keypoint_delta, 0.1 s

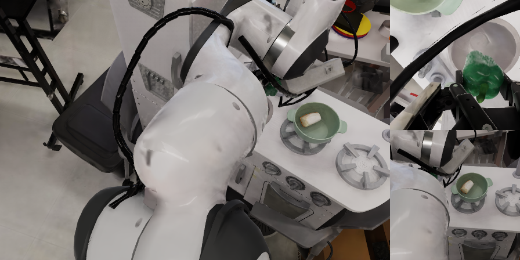R 195 655 534, -5 98 21, -91 4 -42, 46. Camera 1064, 0 86 51, 100 0 0

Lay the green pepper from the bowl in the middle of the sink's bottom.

R471522507463501488536498522
